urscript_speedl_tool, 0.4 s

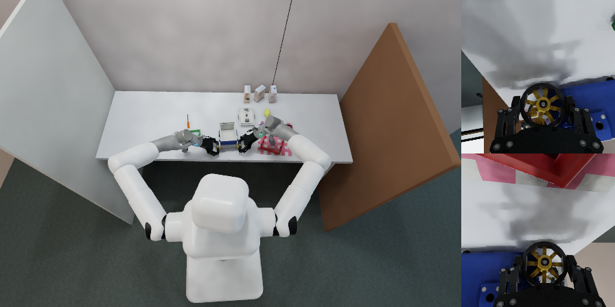R 66 1212 682, -61 79 -6, 9 -2 -100, 59. L -70 1213 671, 62 76 17, -7 -17 98, 60. Camera 1245, 1 89 46, 100 -1 0

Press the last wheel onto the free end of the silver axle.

speedl(in_tool([-0.005, 0.002, 0.004, -0.02, 0.01, -0.06]), a=5) # right
rq_move(190) # right
speedl(in_tool([-0.003, -0.009, 0.001, -0.03, 0.01, -0.02]), a=5) # left
rq_move(191) # left
